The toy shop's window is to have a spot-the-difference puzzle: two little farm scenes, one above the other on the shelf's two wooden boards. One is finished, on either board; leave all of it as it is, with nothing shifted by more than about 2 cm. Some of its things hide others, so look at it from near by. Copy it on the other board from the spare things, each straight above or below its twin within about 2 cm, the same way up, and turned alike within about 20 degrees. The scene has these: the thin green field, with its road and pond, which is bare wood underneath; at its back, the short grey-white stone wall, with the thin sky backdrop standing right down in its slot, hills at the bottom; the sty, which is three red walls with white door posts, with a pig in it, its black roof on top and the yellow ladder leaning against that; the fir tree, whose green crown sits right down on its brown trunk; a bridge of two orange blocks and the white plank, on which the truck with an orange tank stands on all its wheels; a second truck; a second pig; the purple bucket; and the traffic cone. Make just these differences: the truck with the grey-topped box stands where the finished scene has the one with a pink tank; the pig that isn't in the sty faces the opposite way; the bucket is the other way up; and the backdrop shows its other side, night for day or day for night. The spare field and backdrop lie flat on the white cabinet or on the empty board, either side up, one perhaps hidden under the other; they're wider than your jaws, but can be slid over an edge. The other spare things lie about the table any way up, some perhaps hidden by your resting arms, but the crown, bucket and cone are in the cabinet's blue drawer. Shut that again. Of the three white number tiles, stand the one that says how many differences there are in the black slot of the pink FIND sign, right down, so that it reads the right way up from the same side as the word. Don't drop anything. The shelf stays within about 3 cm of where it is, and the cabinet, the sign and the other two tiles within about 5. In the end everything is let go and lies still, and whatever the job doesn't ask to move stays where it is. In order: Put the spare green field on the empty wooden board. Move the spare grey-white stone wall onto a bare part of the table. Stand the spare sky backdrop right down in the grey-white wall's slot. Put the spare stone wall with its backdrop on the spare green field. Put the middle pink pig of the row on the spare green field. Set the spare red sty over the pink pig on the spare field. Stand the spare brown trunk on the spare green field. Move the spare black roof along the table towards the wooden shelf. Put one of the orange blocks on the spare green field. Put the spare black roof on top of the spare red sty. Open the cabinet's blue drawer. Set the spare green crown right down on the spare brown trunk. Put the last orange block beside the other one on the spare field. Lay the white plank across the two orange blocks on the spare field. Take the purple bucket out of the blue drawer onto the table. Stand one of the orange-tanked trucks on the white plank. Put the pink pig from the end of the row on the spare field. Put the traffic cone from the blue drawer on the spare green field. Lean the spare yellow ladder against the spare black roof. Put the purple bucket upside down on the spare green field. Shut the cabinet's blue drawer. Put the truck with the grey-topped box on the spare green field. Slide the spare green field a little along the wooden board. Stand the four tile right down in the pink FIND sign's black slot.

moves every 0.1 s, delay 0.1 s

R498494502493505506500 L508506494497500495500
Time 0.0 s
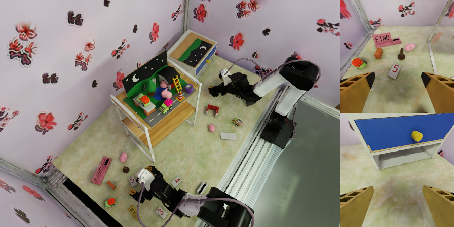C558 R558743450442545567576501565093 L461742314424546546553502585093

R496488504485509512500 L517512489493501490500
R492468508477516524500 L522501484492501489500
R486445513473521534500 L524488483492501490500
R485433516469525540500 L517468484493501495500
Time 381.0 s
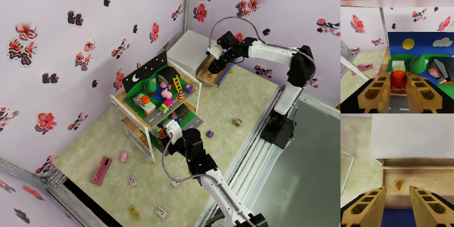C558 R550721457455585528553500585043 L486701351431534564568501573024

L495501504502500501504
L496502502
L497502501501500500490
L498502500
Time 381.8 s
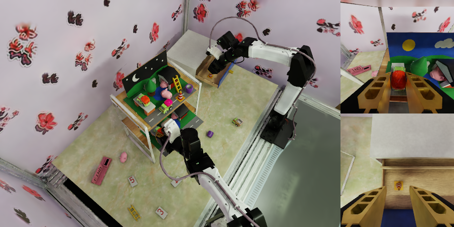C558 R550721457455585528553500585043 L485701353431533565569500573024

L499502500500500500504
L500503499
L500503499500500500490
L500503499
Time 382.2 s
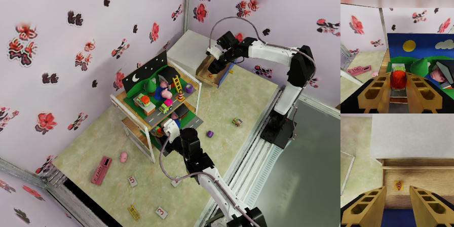C558 R550721457455585528553500585043 L484701353431532565569500573024

L501504499499500500504
L501505499
L501505499498500500490
L501505499
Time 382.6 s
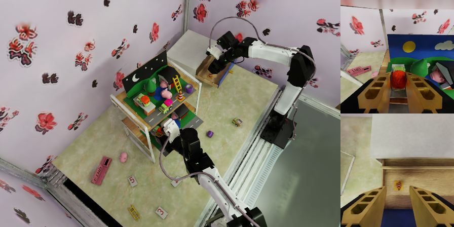C558 R550721457455585528553500585042 L484701353431531565569500573024

L501505499499500499504
L501504499
L501503500499500499490
hold
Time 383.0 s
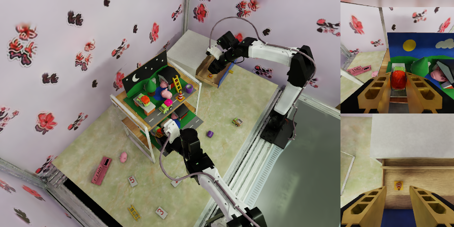C558 R550721457455585528553500585042 L484701353431532565569500573024

L500501500500500500504
hold
L501500500500500500490
hold
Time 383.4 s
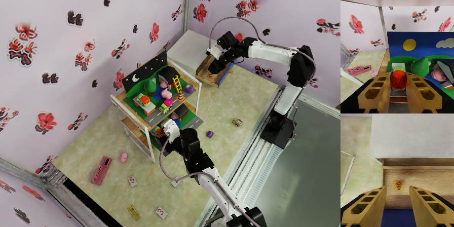C558 R550721457455585528553500585042 L484702353431532565569500573024

L501500500500500500504
L500500500500500500526
L500500500500500500526
L500500500500500500517
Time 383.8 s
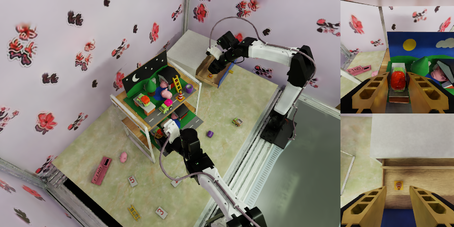C558 R550721457455585528553500585042 L484702353431532565569500573040

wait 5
L506500493498499498500
L512500487497498497500
L518497477496498497500
L524493471495498497500
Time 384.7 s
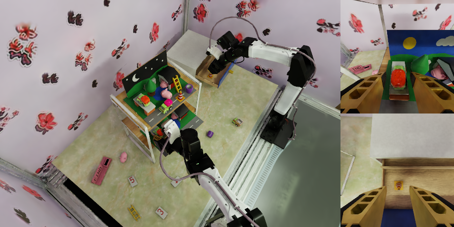C558 R550721457455585528553500585042 L486702352432534565569501573049

L523487469492504498500
L520485471487509498500
L507496467479512495500
L496502464474515494500
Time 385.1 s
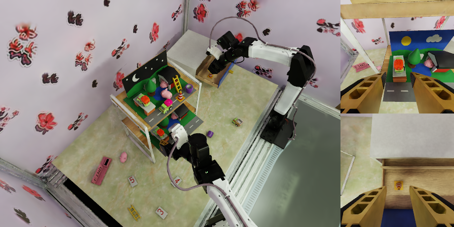C558 R550721457455585528553500585042 L492697344435538566572504569049

L479516457472513490500
L473528455472512487500
L472532461477513484500
L473531468482515483500
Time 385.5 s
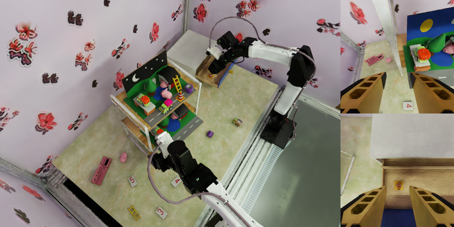C558 R550721457455585528553500585042 L481701330441558556575513565049

L470521482490519484500
L465511495495521487500
L462509511500527490500
L463511521502532492500
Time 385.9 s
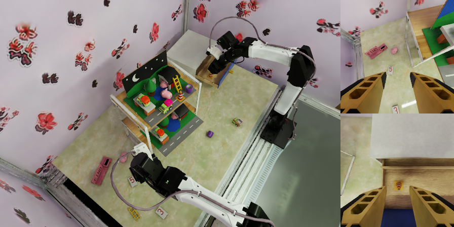C558 R550721457455585528553500585042 L465710322457574552583508556049

L468520526505536495505
L471526527508539496505
L477534525512540498500
L479538523515540499500
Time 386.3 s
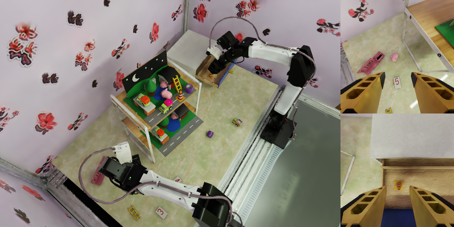C558 R550721457455585528553500585042 L449721329479574563596502529053

L485541517518536499500
L489542513520532498500
L489525506518523500500
L486508501516515501500
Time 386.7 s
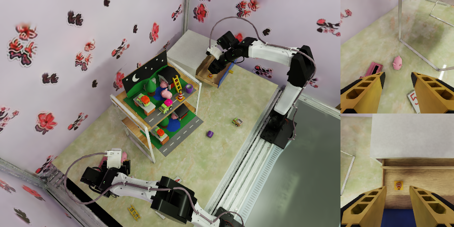C558 R550721457455585528553500585042 L439739333501566575600501498053

L497504501511509500500
L508511504507506497500
L515513504504504494500
L515514503503503492500
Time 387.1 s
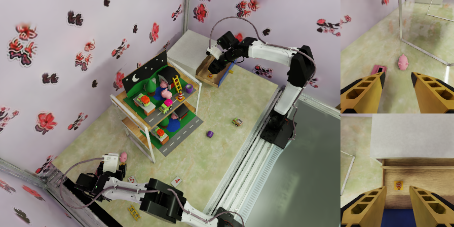C558 R550721457455585528553500585042 L436742333504560580599506490053

L512509502502502493500
L510505502503502493500
L510504502503502493500
L511504502503502493500
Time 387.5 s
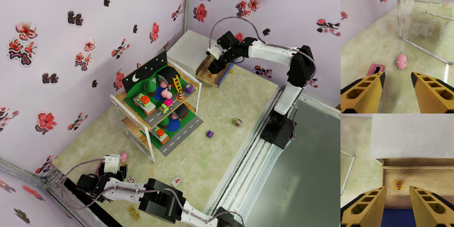C558 R550721457455585528553500585042 L436744333505560580599505490053

L510504502502502494500
L508502501501501495500
L507501500500501496500
L505501500500501497500
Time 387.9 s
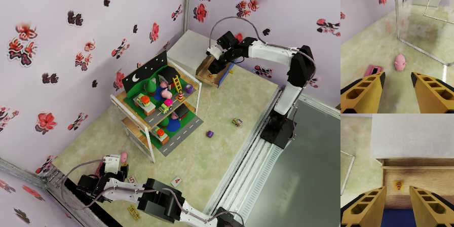C558 R550721457455585528553500585042 L437745333508558581599503489053

L504501500
hold
hold
hold
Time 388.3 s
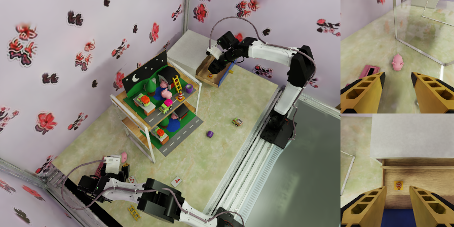C558 R550721457455585528553500585042 L439745333510558581599500488053

hold
L499499500
L499499500
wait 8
L498501504
L496504507500499501500
L496509514501499502500
L496514520
L497520523
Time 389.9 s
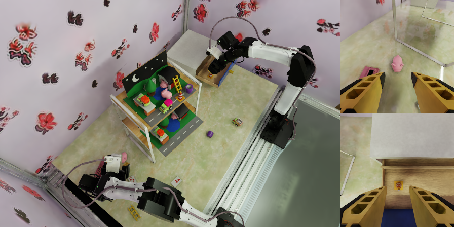C558 R550721457455585528553500585042 L439745335510557581599501487053

L499526523
L500527518
L500525514499498499500
L499520509498498499500
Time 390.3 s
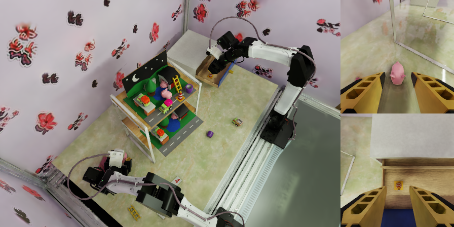C558 R550721457455585528553500585042 L440750342512556582599501485053

L498516505498498500500
L498512503498497500500
L496509501498497501500
L497509500498497500500
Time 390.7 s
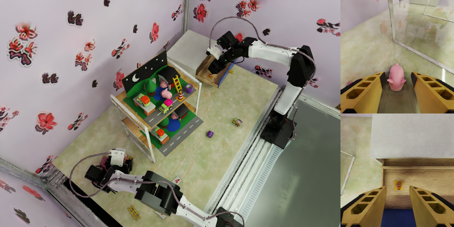C558 R550721457455585528553500585042 L441753344512556582599500485053

L498509499498497500500
L498509499498498500500
L498509499
L498507500
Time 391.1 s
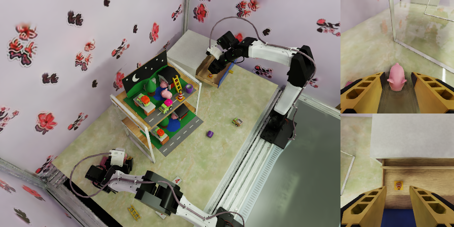C558 R550721457455585528553500585042 L441753344512556582599500486053

L499506500
L500505500
L500503500
hold
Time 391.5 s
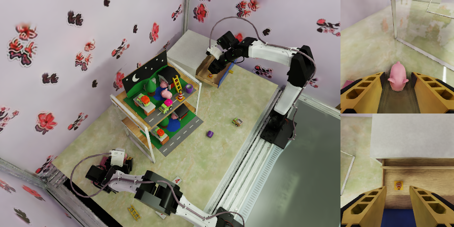C558 R550721457455585528553500585042 L440755344510557581599500487053

hold
hold
hold
L500499500500500500462
L500499500500500500462
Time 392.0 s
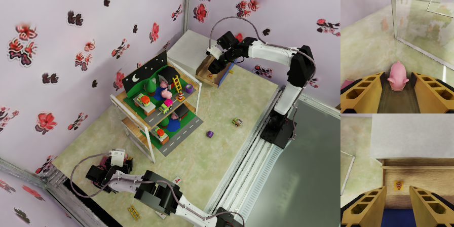C558 R550721457455585528553500585042 L440755344510558581599500487045

L500499500500500500480
L500499500500500500495
L500499500500500500495
L500499500500500500495
L501490494499499498505
L502482488498498496500
L506469484497497496500
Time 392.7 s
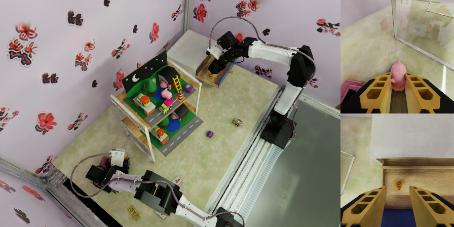C558 R550721457455585528553500585042 L440756344511558581599499487021

L510457482497496497500
L521442474495494499500
L530434466495493500500
L541436459493491499500
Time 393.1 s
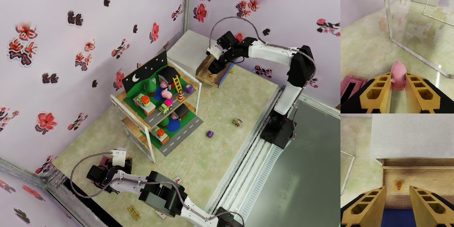C558 R550721457455585528553500585042 L446748341511560579599495489021

L547443456492490498500
L556455456488488495500
L561463458486487494500
L560467460481482494500
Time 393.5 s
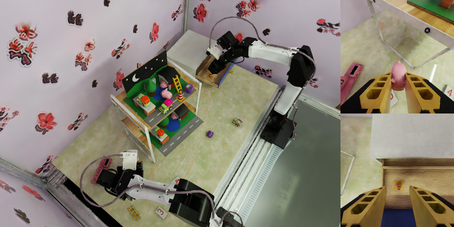C558 R550721457455585528553500585042 L461731329505566575600494498021

L559469460477477494500
L553465465475471499500
L550463470475467503500
L540459485483466510500
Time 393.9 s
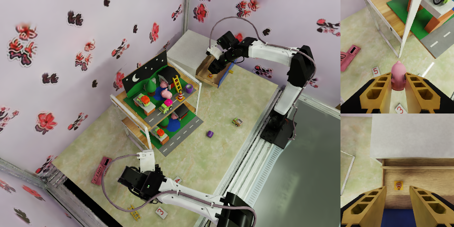C558 R550721457455585528553500585042 L478719321492579560598496518021

L531456498491467515500
L522457516501469516500
L516456529507471515500
L511467542511471513500
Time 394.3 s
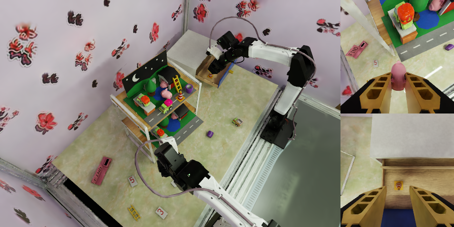C558 R550721457455585528553500585042 L494707326472582549593510536021

L506471553515471513500
L502471559523467512500
L500467561530463511500
L500464559537459511500
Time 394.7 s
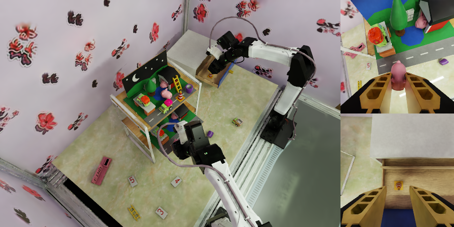C558 R550721457455585528553500585042 L505708343459579546585514551021

L501465557542457510500
L505470543535466508500
L508474530528475507500
L496482512518483506500
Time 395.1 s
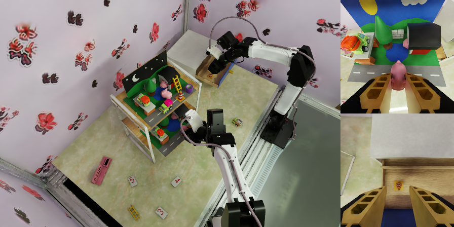C558 R550721457455585528553500585042 L512710359442566548567506574021

L485493502510487505500
L481493498507490504500
L484494497505492504500
L485491497505493505500
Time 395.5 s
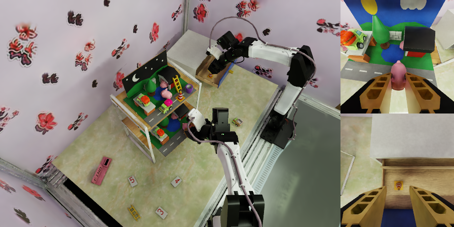C558 R550721457455585528553500585042 L514710361438562548562502578021

L486489498505494505500
L486489497505494505500
L486489497505494505500
L488490497504495504500
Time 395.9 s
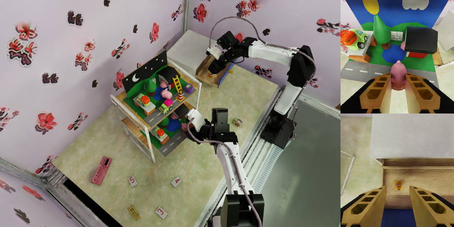C558 R550721457455585528553500585042 L513710361437561547561501579021

L492491498504496503500
L496492499503498502500
L499494499
L500496499
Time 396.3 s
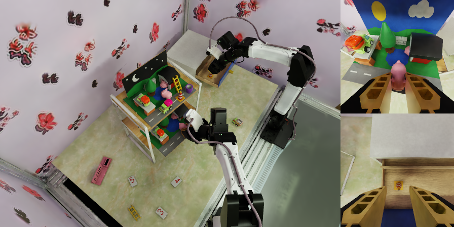C558 R550721457455585528553500585042 L510709361433558546557502582021

L501497499
L501497499
L501498499
hold
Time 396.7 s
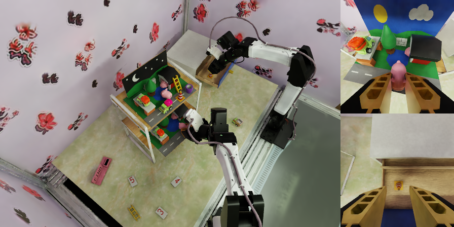C558 R550721457455585528553500585042 L510708360432557547557501582021

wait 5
L499502503
L497502506500501499500
L493506509
L490509513
L489513515
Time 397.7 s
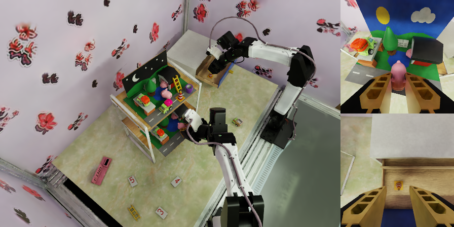C558 R550721457455585528553500585042 L508707360432556547556499583021

L490518516498503499500
L492519514497504499500
L495519512497504499500
L498517510497504499500
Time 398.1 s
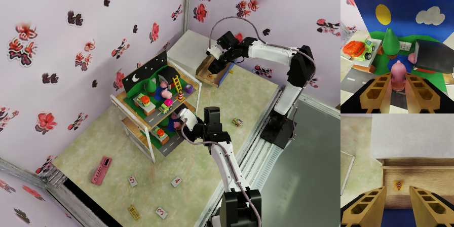C558 R550721457455585528553500585042 L504710362431556546555498584021

L499515509497504499500
L500513508497503499500
L501512507496503499500
L501512507496503499500
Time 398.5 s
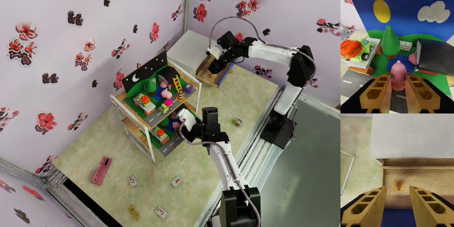C558 R550721457455585528553500585042 L503711363432556546555498583021

L501511507497503499500
L502510507497503499500
L501508506498503500500
L501503504
